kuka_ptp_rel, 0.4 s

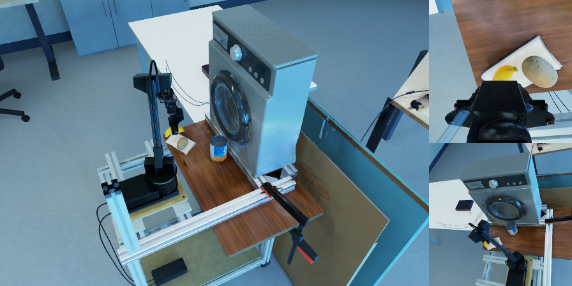R joints 66 22 29 6 38 70, 130 275 54, 0 6 -100, -14 -99 -6, 27. Camera -124 -689 934, 29 65 -70, 91 -42 -1

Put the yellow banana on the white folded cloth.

PTP_REL {A1 0.09, A2 2.86, A3 0.04, A4 0.38, A5 -2.86, A6 -0.26}
GRIP(0.0)
